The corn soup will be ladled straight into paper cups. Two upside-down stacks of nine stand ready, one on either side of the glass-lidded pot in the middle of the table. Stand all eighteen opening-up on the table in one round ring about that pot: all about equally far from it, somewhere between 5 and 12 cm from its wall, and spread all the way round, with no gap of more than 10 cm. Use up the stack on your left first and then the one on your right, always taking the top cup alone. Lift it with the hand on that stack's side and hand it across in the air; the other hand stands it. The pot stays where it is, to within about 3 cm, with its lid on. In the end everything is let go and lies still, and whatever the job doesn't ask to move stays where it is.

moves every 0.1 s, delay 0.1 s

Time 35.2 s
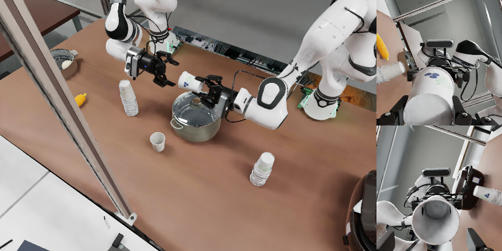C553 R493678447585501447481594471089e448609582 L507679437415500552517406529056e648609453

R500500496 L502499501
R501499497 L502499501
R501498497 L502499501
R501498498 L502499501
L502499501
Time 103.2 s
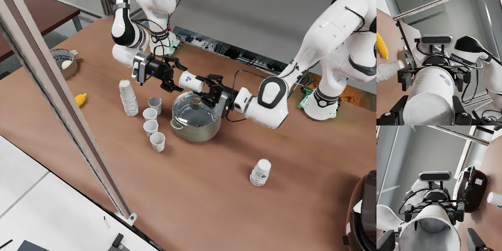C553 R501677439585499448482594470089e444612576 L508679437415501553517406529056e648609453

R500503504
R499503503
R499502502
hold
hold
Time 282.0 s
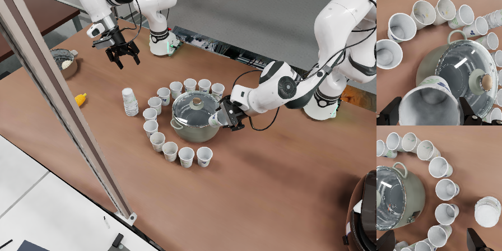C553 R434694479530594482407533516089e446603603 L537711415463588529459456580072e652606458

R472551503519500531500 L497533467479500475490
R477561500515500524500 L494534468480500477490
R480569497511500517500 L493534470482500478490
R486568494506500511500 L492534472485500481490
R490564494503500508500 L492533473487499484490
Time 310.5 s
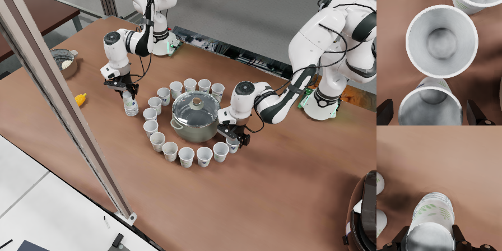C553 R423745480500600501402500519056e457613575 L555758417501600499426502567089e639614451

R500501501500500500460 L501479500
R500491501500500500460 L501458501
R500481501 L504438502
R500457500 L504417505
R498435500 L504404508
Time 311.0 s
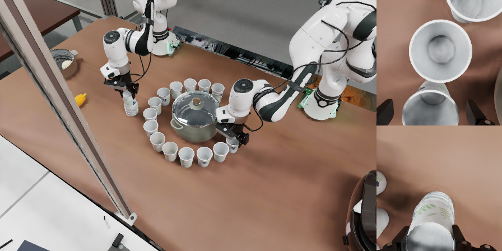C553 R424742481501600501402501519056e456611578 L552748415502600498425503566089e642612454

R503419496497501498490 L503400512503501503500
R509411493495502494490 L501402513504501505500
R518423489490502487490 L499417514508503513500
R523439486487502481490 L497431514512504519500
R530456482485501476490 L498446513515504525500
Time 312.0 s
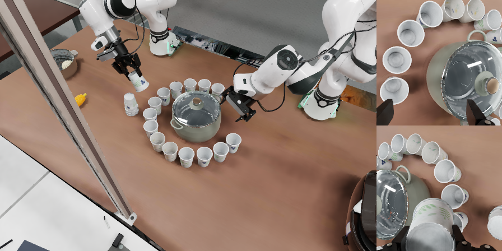C553 R445701470550582471417554510056e448604597 L542701419459588524438454563089e662602466

R534478483483501473490 L491462514512503530500
R533479482483501473490 L488463516513503530500
R533481481483501473490 L484464519513503531500
R533484480483501474490 L482465520514503531500
R532489477484501474490 L478469520514503531500
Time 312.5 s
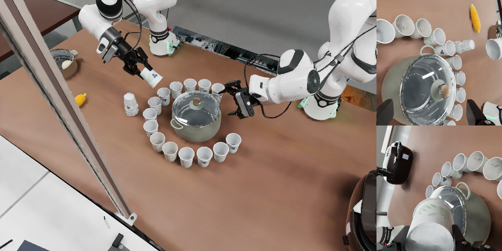C553 R461689464576546454445583493056e448605596 L534689422431561539463424554089e664602466

R532494475485501475490 L475473519514503531500
R534497472485501475490 L471479517513502530500
R536499470486501476490 L469483515513502530500
R543501467490500482490 L468486514512501528500
R550501464494500488490 L468487511511501527500
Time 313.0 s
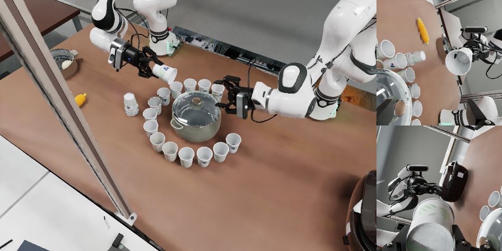C553 R477680457585505448478593472056e451607587 L524683430418526551495408538089e659604461

R549502465498500495490 L466487509509500523500
R546500465 L465488509507500520500
R534503469 L469488507504499514500
R524507472502501503490 L473488507502499510500
R513512478503501503490 L482487504501498507500
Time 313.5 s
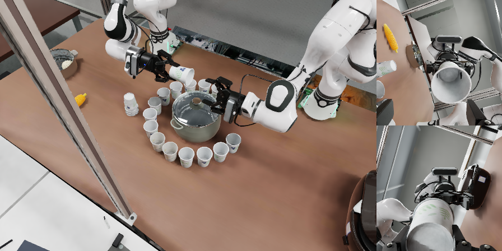C553 R494675449586496449484593467056e456609582 L514683434416505554512405529089e649608454

R505516481504501503490 L490485501500498506500
R501517484504501503490 L495486499500497506500
R500518484504502502490 L497487498500497506500
R500517485504502502490 L498487498500497505500
R500517485504502502490 L498488498500497505500
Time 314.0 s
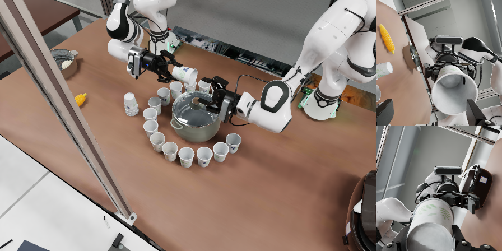C553 R495675448586497449484593467055e457610580 L511682435416504554514405528089e647609453

R501515487504501502490 L499490499500498504500
R502511490503500502490 L501492500500499503500
R501505494 L502495500
R500501498 L503497500
R499498501 L503498500
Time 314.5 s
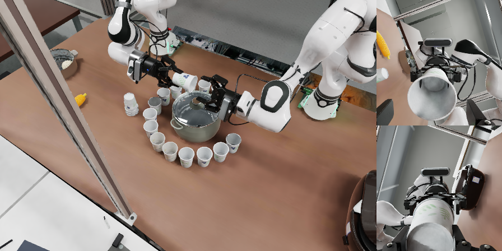C553 R496680444585501448482594471055e459611577 L510680434415500553517406529089e647609454

R499497503 L503499500
R499497504 L503499501
R499497504 L503499501
R499497504 L503499502
R499497504 L503499502
R499497504 L502500502
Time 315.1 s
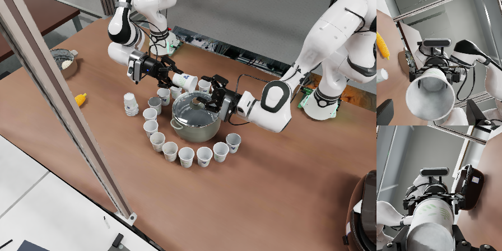C553 R496680444585501448481594471055e459611577 L511680434415500553518406529089e648609454

R499497504 L502500501
R499498504
R499499504
R500501504
R500502504
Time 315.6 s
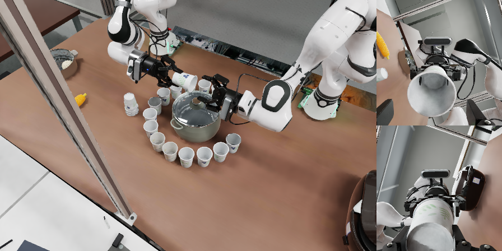C553 R495679444585500448482594470055e459611578 L511679435415500553517406528089e648608454

R500502503
R500501502
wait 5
L494501504
L489501508
L484501511
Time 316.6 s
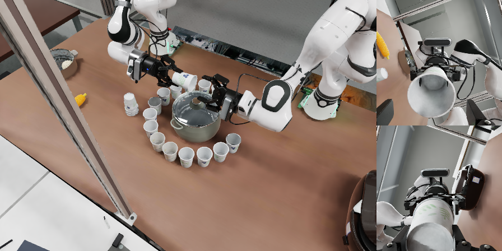C553 R495679444585500448482594471055e459611578 L511679435415500553518406528089e648608454

L479501512
L476501511
L475501509
L475502507
L476504505
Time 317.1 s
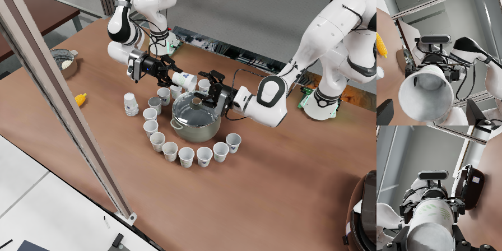C553 R495679444585500448482594471055e459611578 L507678440415500553517406528089e647608455

L479505502
L482506499
L485506497
L486506496
L488505497
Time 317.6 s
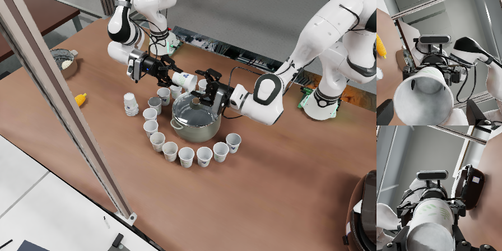C553 R495679445585500448482594471055e459611578 L504679441415500553517406529089e646609455

L491504499
L495502499
hold
L502498499
L503498499
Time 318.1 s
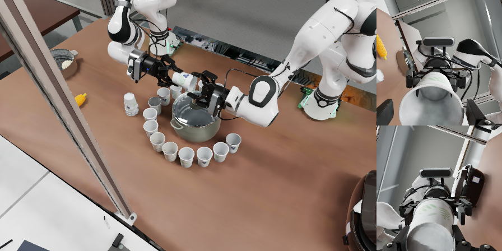C553 R495679445585500448482594471055e459611578 L501680441415500553517406528089e643611453

L504498500
L504498501
L503498502499500500460
L503498502499500500460
L503498502500500500460
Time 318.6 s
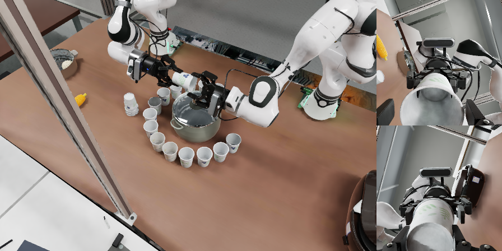C553 R495679444585501448481594471055e459611578 L501680440415500553518406529072e643611453

R502499500 L503499502500500500460
L503499502500500500460
L503499502500500500460
L503500502
L503500502
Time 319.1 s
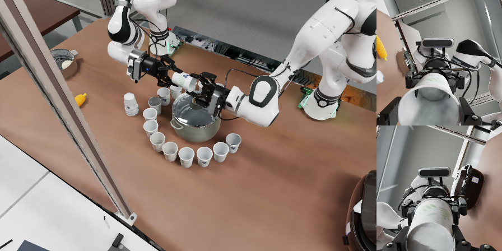C553 R495679445585501448481594471055e459611578 L501680440415500553517406529072e643611454

L502500502
hold
hold
hold
hold
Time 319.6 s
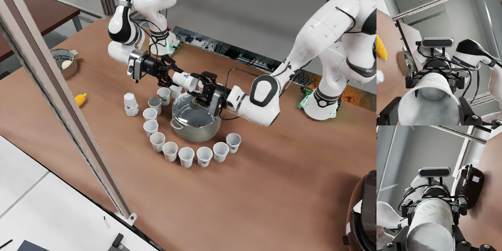C553 R496679445586501448481594470055e459611578 L502680440415500552517406529072e644610454

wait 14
R499500499500500499534
R499500499500500499534 L500500501
R490500504500500499534 L509500495
R482502510500500500525 L517500488
R464505522503500505512 L533505481497498492490
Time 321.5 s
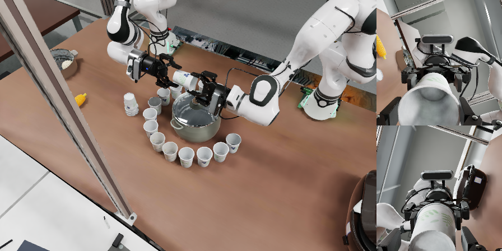C553 R493678445585498448483594470089e457610579 L502680442415500553518406528072e645609455

R450509535506500510500 L546509477494496484490
R445510542511499518500 L551511480490495475490
R445506545516500523500 L551509485488493469490
R450504543518501527500 L547506489487492466490
R455504540519501528500 L544507491487491465490
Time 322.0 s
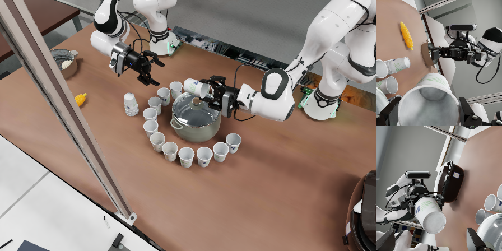C553 R472683454583524450463591481089e452608586 L516687437417528548491408539072e654605461

R458508537519501529500 L541510492487491466490
R457514534519501530500 L539513491486491466490
R456520530518501530500 L537515489486491466490
R455522526518501531500 L536515487486490467490
R455524522517501531500 L534514486486490468490
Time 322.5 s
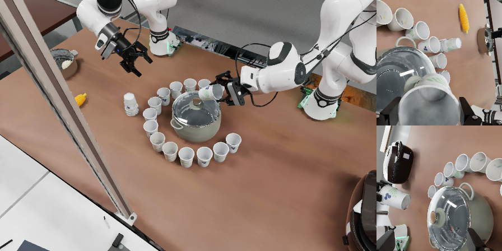C553 R455688467568563462432574501089e447604599 L530694438437569535451430551072e666601470

R455524518517502532500 L533514485485489468490
R456526515516502532500 L533515484485489468490
R457528514516501532500 L532514483485489469490
R458532512516501532500 L531513483485489469490
R458536509516501533500 L528511482485489469490
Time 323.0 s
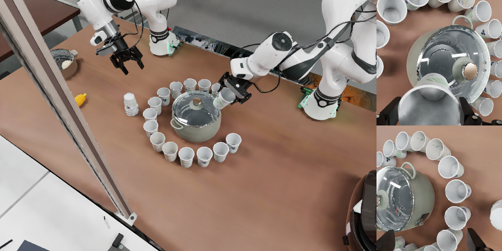C553 R438701478535592483409537516089e448604598 L546704439475596514422471556072e667601474

R459545505516501533500 L531518481486490471490
R460552501516500533500 L533527480487490473490
R465562497511500526500 L535541480491492482490
R469568494507499520500 L535552480494494490490
R476565493503499513500 L529554481496495496490
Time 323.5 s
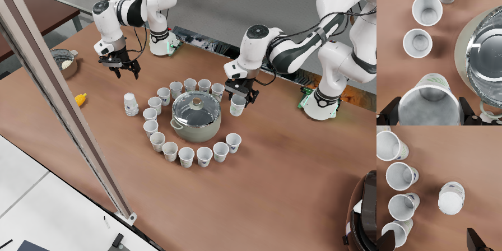C553 R428719482508600500402508520089e451606590 L559715439501600504415499553072e664601474

R481559495500499509500 L524551481496496499490
R487543495499499506500 L513538482495497501490
R493529494497498503500 L504527483495498501490
R497513493496498501500 L497514483495498501490
R499504493496498501500 L493505483496498501490
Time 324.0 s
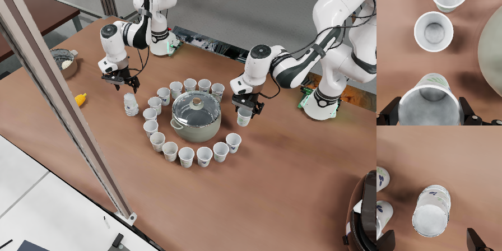C553 R423737482501600504402500522089e455610579 L568731438503600503414500551072e663602472

R500499493496498501500 L491500483496498501490
R501497493496498501500 L491498483496498502490
R501497493496497501500 L491497483496498502490
R501497493496497501500 L492497483496498501490
R502498495497498501500 L493498486497498501490
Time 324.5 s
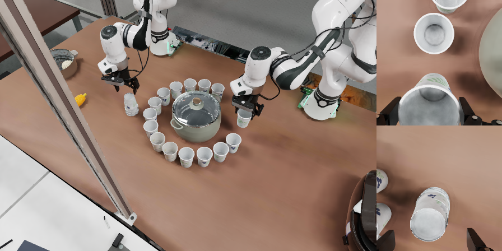C553 R422737481500600502402500521089e455611578 L567731436502600502414501551072e662602471

R503499498 L494499491
R503499500 L494499495
R502498502 L496500499
R502498502 L497500500
R502497502
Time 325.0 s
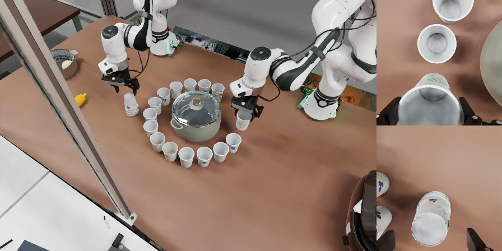C553 R423738480500600501402500520089e456611579 L565731434501600500413501550072e661602471

R501497502
R501497502
R499498502
R498499501
R498500501
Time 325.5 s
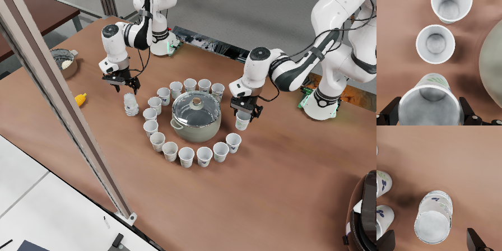C553 R424737480501600500402501520089e455610579 L565731434501600500413501550072e661602470

R497501501
R498501501
R498501500
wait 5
R500502500 L502507501
R500504500 L501515501
R501509501 L501530502
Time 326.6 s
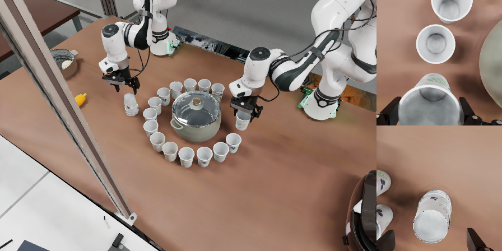C553 R423737481500600500402500519089e455610580 L566732434501600500414501550072e659602469

R502514501 L501543502
R502518501 L499550502
R502521500 L499550503
R502522498 L498543502
R502522496 L498534501
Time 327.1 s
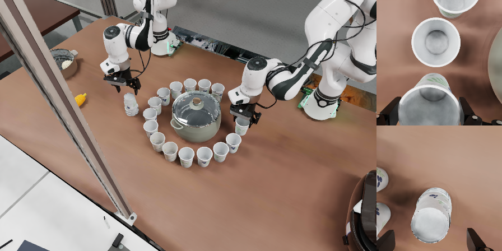C553 R423741483499600501402499519089e456610579 L566746434502600500414502551072e654604464

R503522495 L498525500
R503522494 L499519500
R504520494 L499516499
R503519494 L499515499
R503517494 L500516499
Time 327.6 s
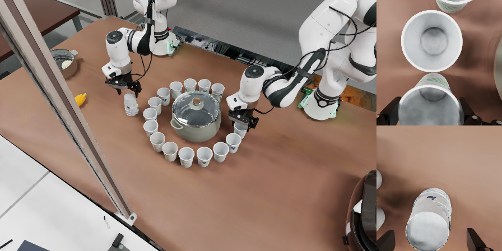C553 R423746483498600501402498520089e457612576 L566752435502600500414502551072e649607460

R503515495 L500516499
R503512495 L500514498
R503509495 L500510498
R503508495499500497500 L500507498
R503507495499500497500 L500505498
